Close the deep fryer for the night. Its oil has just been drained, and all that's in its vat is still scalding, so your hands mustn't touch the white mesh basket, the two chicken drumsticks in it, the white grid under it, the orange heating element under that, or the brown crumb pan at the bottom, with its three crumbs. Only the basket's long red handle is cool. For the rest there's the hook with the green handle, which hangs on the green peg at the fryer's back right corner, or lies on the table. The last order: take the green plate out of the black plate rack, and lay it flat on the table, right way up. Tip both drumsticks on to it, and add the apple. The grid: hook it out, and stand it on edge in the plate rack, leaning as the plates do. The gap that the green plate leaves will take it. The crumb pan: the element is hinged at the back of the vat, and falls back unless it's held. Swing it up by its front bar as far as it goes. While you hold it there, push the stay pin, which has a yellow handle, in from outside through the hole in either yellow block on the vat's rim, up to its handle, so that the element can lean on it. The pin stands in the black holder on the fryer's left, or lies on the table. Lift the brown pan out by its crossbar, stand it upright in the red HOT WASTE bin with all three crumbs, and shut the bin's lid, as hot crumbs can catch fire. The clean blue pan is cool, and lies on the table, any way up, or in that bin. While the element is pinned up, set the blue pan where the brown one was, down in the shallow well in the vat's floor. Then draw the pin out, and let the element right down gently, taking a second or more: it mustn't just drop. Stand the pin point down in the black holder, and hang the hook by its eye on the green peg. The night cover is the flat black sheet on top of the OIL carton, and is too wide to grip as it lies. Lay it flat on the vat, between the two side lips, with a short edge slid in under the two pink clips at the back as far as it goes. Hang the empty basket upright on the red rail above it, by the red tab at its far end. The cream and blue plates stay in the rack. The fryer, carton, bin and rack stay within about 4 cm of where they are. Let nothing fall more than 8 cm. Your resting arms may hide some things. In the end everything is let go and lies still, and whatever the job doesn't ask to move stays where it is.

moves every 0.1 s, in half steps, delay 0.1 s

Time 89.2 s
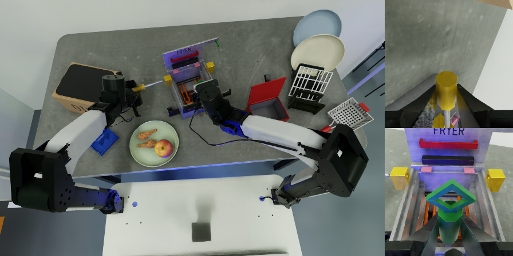C567 R501663357470549582594499535022 L442672365514565575475429566021

R500516502
R500506502
hold
R498500506
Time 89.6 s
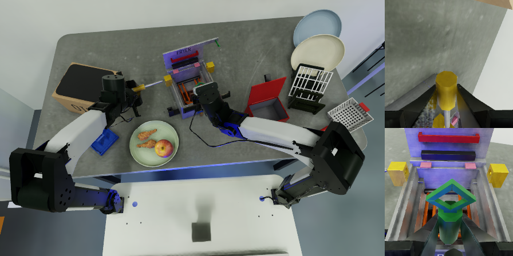C567 R501666357469548582594500535022 L442672365514565575475429566021

R497502512
R495500518
R491498522
R489496517
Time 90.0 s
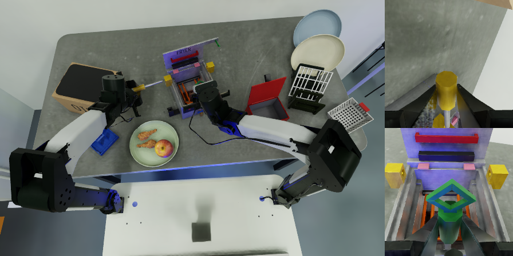C567 R500667360470548582594500534022 L442672365514565575475429566021

R491498512
R496498506
R498500502
R498494502
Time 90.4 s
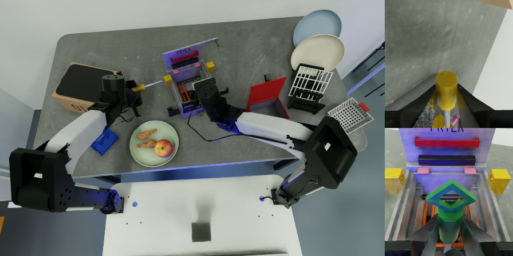C567 R500666361470548582594500534022 L442672365514565575475429566021

R496486502
R496468502
R498456502
R496446506
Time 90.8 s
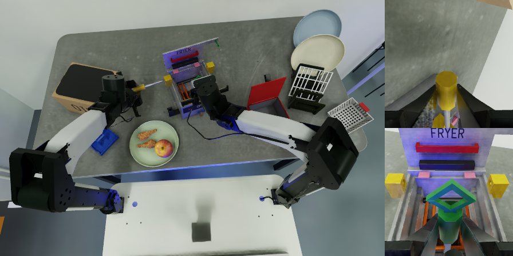C567 R499662362470548582594500534022 L442672365514565575475429566021

R495444512
R493444518
R493444522
R490450527
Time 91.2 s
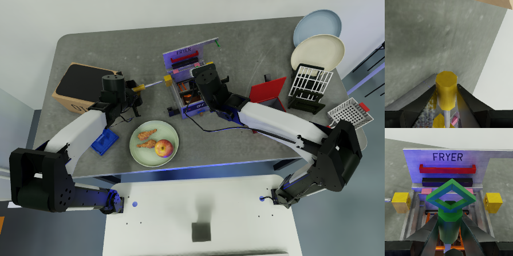C567 R498650365470548583594501534022 L442672365514565575475429566021

R488458531
R486464535
R486466537
R486470541
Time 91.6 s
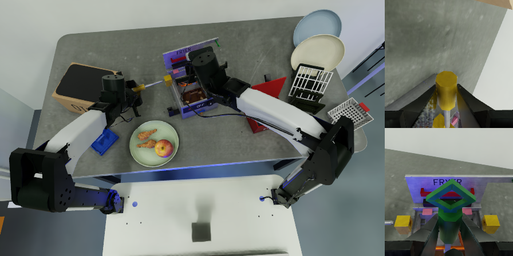C567 R495642372470547583594501534022 L442672365514565575475429566021

R484476543
R481480545
R481486545
R486492537
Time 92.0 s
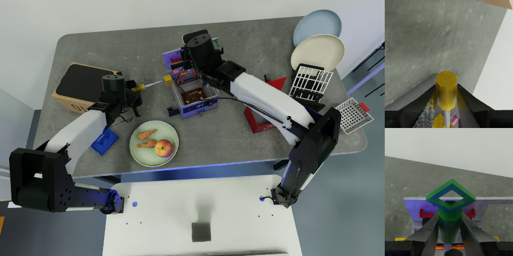C567 R492637381470548583594501534022 L442672365514565575475429566021

R488496527
R491500518
R493500512
R496500506
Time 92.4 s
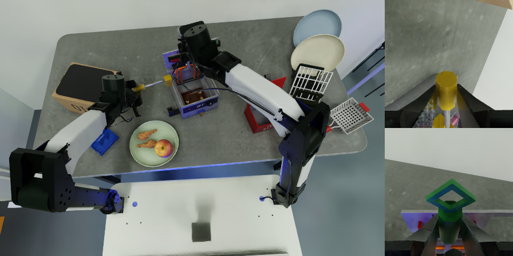C567 R490637385470548582594500534022 L442672365514565575475429566021

R498500504
hold
hold
hold
hold
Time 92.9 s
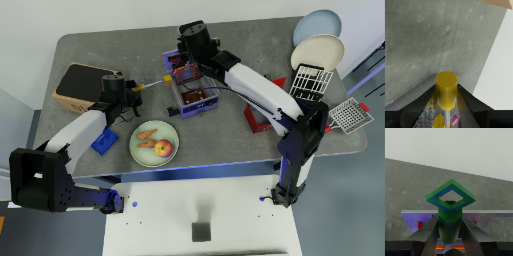C567 R490637385470549582594500535022 L442672365514565575475429566021

hold
hold
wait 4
L502498498486500497490
L506494498474500495490
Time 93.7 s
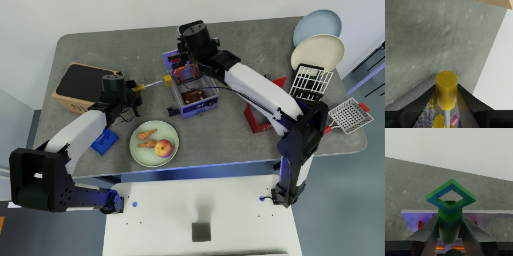C567 R490637386469549582594500535022 L443672365514566573475431568021

L510498497478500495490
L512510495484500497490
L512510497492500498490
L514504501
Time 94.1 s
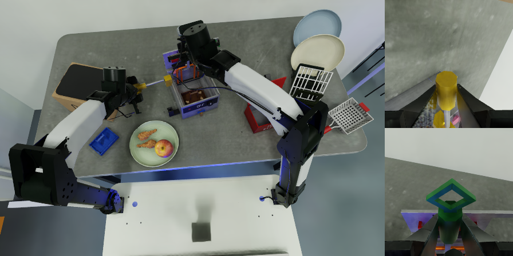C567 R490637386469549582594500535022 L444671365515573567473438574021

L514500503
L512500503
L512500505
L514498507
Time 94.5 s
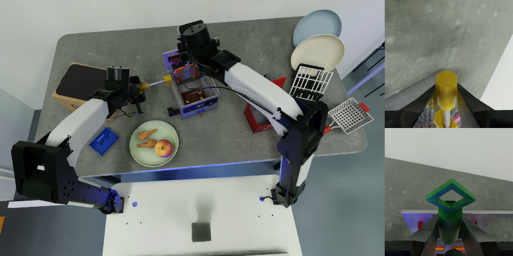C567 R490637386469549582594500535022 L447672366515573566473439574021

L512498505
L512498505
L514498505
L514498505
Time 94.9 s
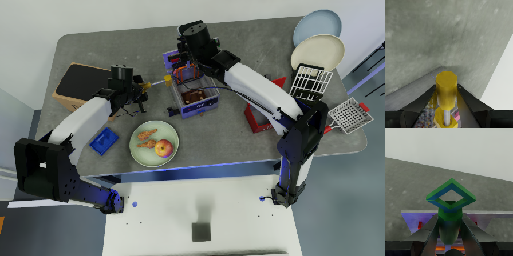C567 R490637386469549582594500535022 L449672366515573566473439574020

L514498505
L516498507
L514498507
L512498505
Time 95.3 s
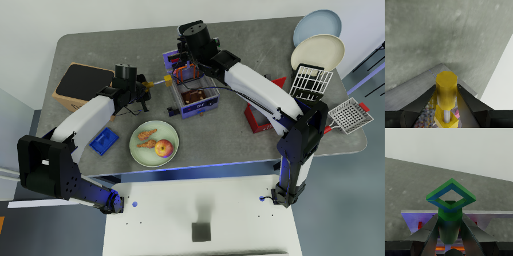C567 R490637386469549582594500535022 L452672367515573566474439574020

L514498505
L514498505
L514498507
L514498507
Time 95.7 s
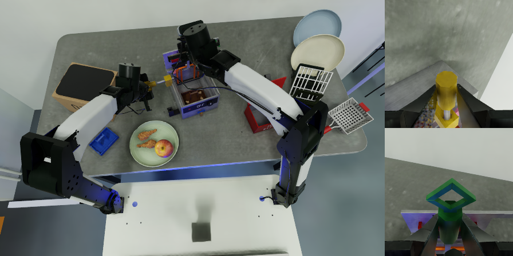C567 R490637386469549582594500535022 L454672368515573566473439574020

L514498505
L514498505
L514498507
L514498507
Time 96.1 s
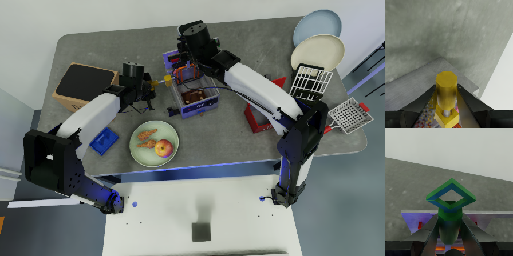C567 R490637386469549582594500535022 L456672369515574566473439574020

L514498505
L514498505
L512498505
L514498507
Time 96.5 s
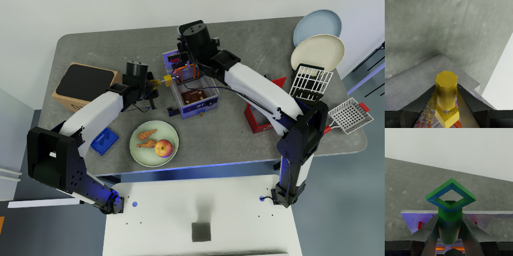C567 R490637386469549582594500535022 L458672370515574566473439574020

L516498507
L514498507
L512498505
L514498507
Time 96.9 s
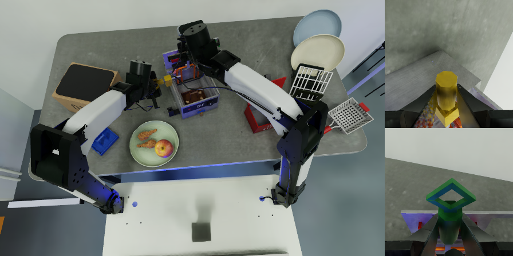C567 R490637386469549582594500535022 L461672371515574566473439574020

L514498507
L508498504
L504498502
L504498500
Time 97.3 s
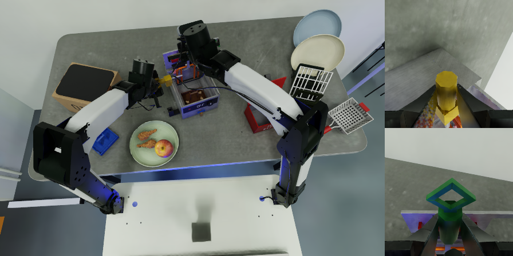C567 R490637386469549582594500535022 L462672371515574566473439574020

L504498500
L504498502
L504498502
L504498502
L504498502
L504498502
L504498500
L504498500
L504498500
L504498500
L504498500
L502498502
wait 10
R502500494 L502498500500500498522
R505500490 L502498500500500498522
R507502482 L499490490500500500518
R507506476 L486492473494496506500
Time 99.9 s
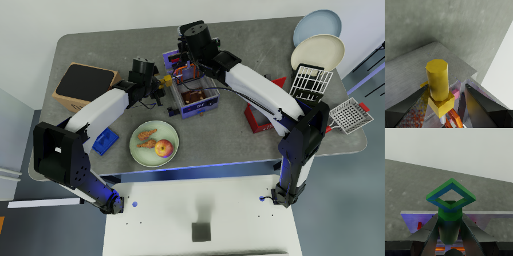C567 R491636385470547583594500534022 L464669373518571568472437573041

R506512472 L480482457492496508500
R503516474 L475478446492496508500
R501524478 L456492435487502517500
R501532482 L440510426480508527500
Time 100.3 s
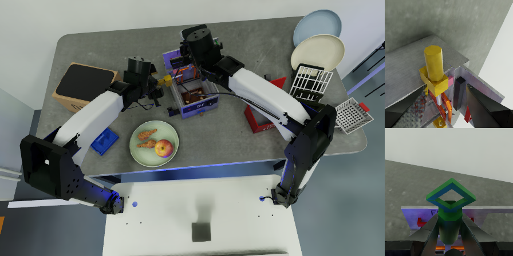C567 R492637382470546584594500534022 L462661366519570569473437572041

R503534474494498498490 L415536415472518542500
R506528464494498498490 L401550404467526550500
R511524453494498498490 L394558398465532556507
R513524447494498498490 L396554398463534556506
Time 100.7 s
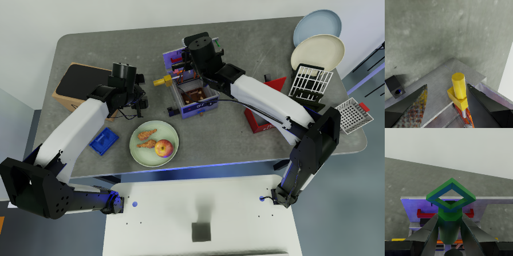C567 R494639378470546584594500534022 L449664354511580559494442581043

R515540443494496498490 L396550398465534556506
R515550441492496498490 L392548396465534556500
R511558451492498498490 L392546396465534556505
R508560460494498498490 L392544396463534556500
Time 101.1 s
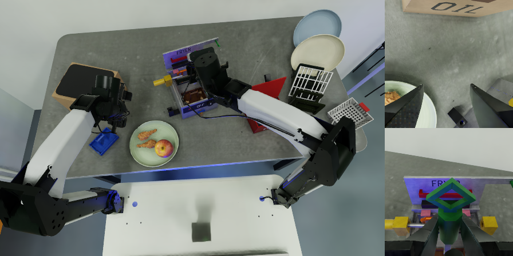C567 R497644369470546584594500534022 L432671339496590544528458587050

R503564474494498498490 L392542396463534556500
R501564484494498498490 L392540396463534556500
R499566488494496498490 L413530413469528546500
R499570490494496496490 L434522430474520537500
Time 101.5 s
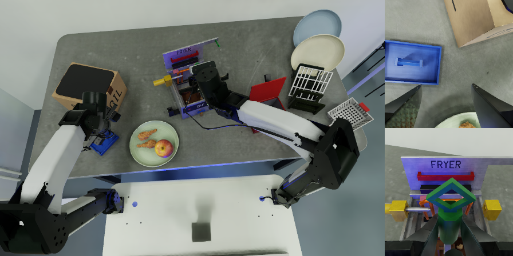C567 R498655366470545584594501534022 L413678322474591531556488582053

R497560490494496496490 L460514456483510523500
R497546490494496498490 L478508471487504513500
R499530490494496498490 L487504477492500508500
R499524490494496496490 L489506475490498507500
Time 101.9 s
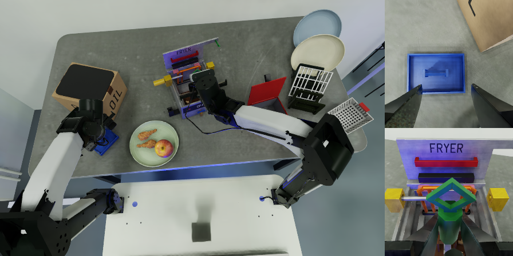C567 R498661366470545584594501534022 L409679319469590530561495579053

R498522494492496496490 L489506475490498505500
R496522500492496494490 L489506475490498505500
R494524508492496494490 L489506477490498505500
R491526512490496493490 L489506477490498505500
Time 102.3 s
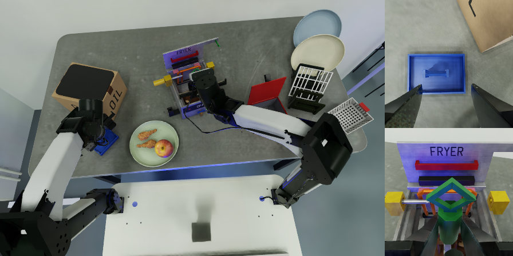C567 R497659368469543585594501533022 L409679319469590530561495579053

R494534508488496493490 L489504477492498506500
R496542500486494491490 L491504477492498506500
R498540492486494491490 L491504477492498506500
R499526488490496493490 L491506477490498505500
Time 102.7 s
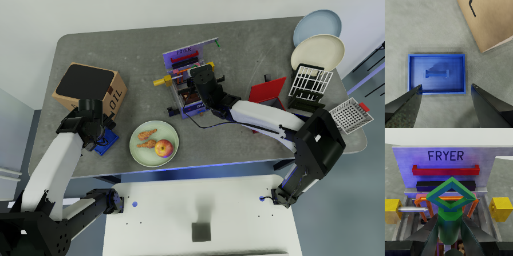C567 R496662371470545584594501533022 L409679319469590530561495579053

R497510490494496496490 L491506477490498505500
R499504490494496496490 L491506477490498505500
R499496488494496496490 L491504477492500506500
R499490488492496496490 L491504477492500506500
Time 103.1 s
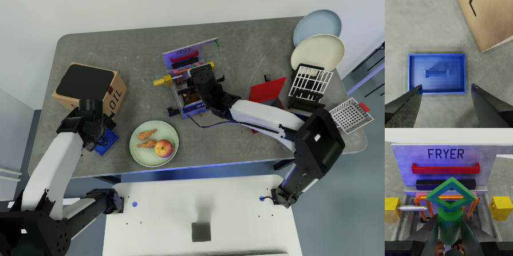C567 R496661371470545584594501533022 L409679319469590529561495579053

R499484486492496496490 L491504477492498506500
R501482484494496496490 L491506475490498505500
R501482478494496496490 L491506475490498505500
R503482474492496496490 L491506475490498505500
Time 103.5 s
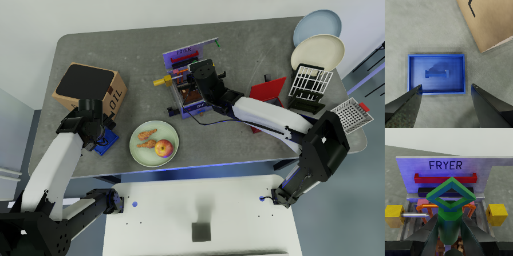C567 R496654370470545584594501533022 L409679320469590530561495579053

R503476474492496496490 L491506475490498505500
R505472476492498496490 L491506475490498505500
R503466478492498496490 L491506475490498505500
R503460482492498496490 L491506475490498505500
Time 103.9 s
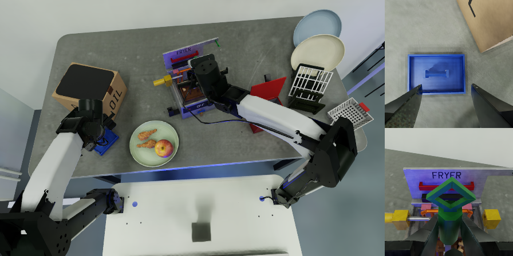C567 R497646368470545584594501534022 L409679319469590529561495579053

R503456484494496496490 L491504483494500506500
R503454486492496496490 L495504490
R501454486492496494490 L496502494
R501454486492496494490 L496500496
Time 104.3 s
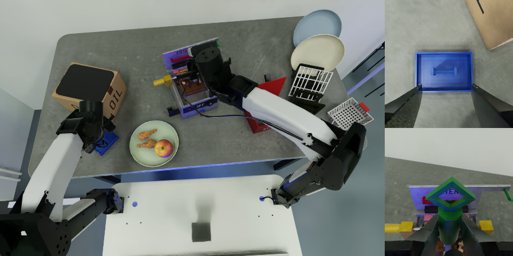C567 R497634368469544584594501534022 L408680317467590527561499580053

R501474486492496494490 L498500496
R501488488490498493490 L498500496
R499508488490498491490 L498502496
R499516488492496494490 L496502496
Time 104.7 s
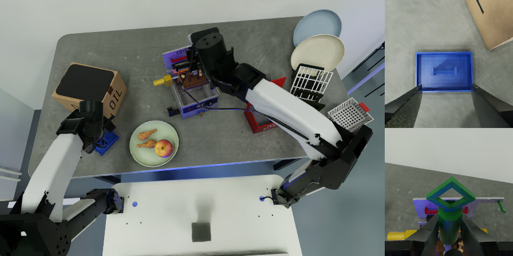C567 R497625368469544584594501534022 L408680317467590527561499579053

R499520488492496494490 L496500496
R499520488492496496490 L496500498
R499518488492496496490 L496500498
R499518490492496496490 L498500498
R499518490492496496490
R499518490492496496490 L498500498
R499516490494496496490 L496500498
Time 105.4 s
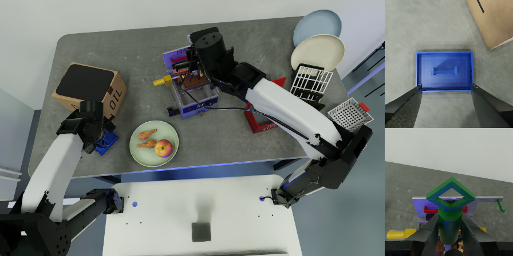C567 R498625368470545584594501533022 L408680317467590527561499579053

R499516490494496496490 L496500496
R499516490494496496490
R499516490494496496490
R499516490494496496490
R497514490494496498490
R498512492494496498490
R498512492494496498490
